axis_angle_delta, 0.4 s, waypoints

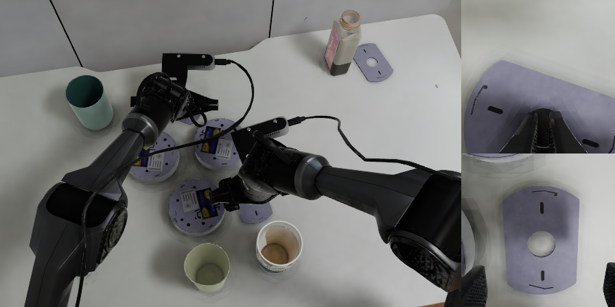R 295 -80 61, 15 0 -99, 9 -100 2, 72. L 521 27 13, 42 -8 -90, -23 -97 -2, 7. Camera 7 18 941, 39 -7 -92, -19 -98 0

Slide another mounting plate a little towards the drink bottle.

right position: 0.0 0.1 -2.8; rotation: 0.88 -0.45 0.15 0.5; gripper: 7.2
left position: -0.1 -0.1 3.4; rotation: 0.74 0.52 0.43 0.1; gripper: 0.6
